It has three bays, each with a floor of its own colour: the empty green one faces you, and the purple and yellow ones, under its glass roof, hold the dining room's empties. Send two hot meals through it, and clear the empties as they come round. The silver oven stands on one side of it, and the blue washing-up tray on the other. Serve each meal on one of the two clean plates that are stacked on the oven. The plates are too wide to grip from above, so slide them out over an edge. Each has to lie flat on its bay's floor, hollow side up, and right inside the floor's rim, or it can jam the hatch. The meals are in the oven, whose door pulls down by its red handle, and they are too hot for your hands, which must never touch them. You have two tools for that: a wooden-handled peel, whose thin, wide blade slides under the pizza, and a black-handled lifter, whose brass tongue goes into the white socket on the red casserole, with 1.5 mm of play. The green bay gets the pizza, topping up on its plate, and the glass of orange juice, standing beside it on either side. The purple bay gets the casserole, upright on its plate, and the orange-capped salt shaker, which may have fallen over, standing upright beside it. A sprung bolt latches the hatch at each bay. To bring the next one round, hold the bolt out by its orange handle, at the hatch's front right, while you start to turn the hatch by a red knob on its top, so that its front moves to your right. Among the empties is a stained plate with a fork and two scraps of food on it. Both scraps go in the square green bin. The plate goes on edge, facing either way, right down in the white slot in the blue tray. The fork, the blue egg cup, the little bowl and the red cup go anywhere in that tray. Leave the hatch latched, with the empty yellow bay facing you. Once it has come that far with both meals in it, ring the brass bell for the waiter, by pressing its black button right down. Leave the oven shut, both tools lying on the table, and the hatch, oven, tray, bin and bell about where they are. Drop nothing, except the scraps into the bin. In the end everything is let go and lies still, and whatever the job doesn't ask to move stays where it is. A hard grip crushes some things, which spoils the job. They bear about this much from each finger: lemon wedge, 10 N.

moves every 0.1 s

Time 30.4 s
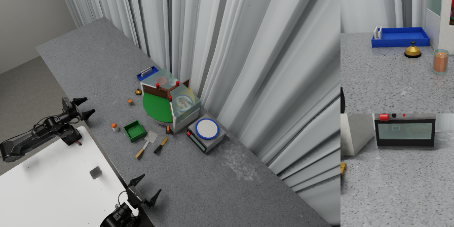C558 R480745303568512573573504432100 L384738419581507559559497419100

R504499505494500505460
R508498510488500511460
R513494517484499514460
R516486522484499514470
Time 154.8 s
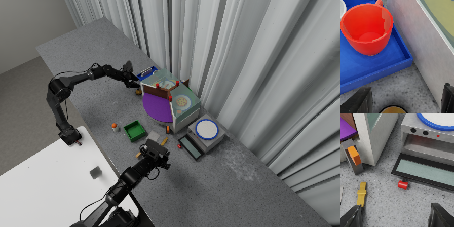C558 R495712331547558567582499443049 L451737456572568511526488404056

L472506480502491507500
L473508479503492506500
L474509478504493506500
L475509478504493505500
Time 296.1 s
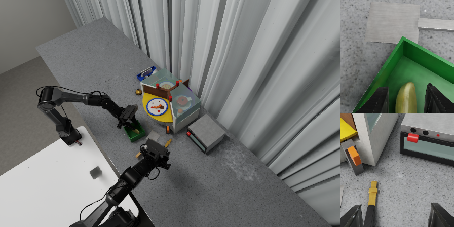C558 R495712331546558567582500443049 L454745384555579472459496409029

L518455522502483498493
L524461529503478497495
L527467533502476497500
L529473534502476496500
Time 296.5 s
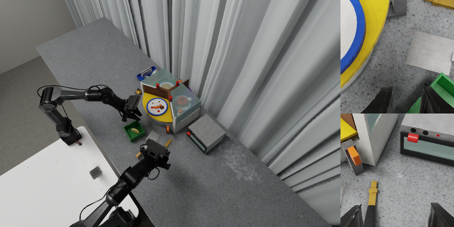C558 R495712331546558567582500443049 L462733393561578486480498402024

L528476534502478495500
L521480527502483495500
L519480524502485495500
L518480523503486494500
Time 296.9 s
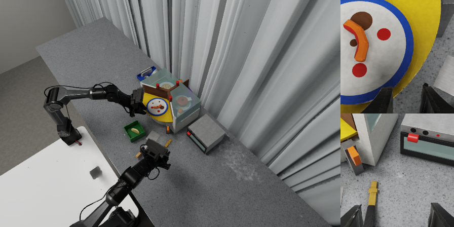C558 R495712331546558567582500443049 L469729400564577498500497400024

L517480522503487494500
L515481520504489493500
L510484514504493494500
L509485513503493495500
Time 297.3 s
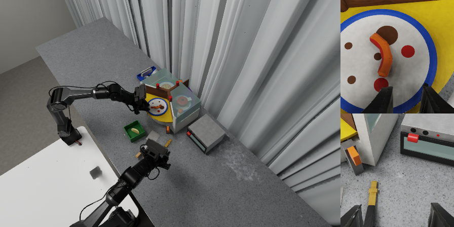C558 R495712331546558567582500443049 L473727404565576505511497401024

L509486513503493495500
L509486513503493495500
L509486513503493495500
L509485513503493495500
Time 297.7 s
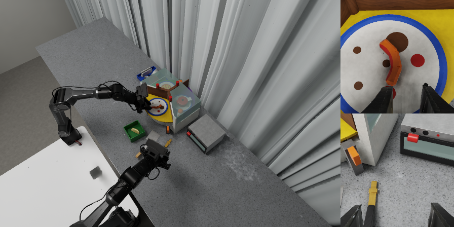C558 R495712331546558567582500443049 L475727407564576508518495402024

L509485513503493495500
L507485512503494495500
L505485510504496495500
L503484508505498495500
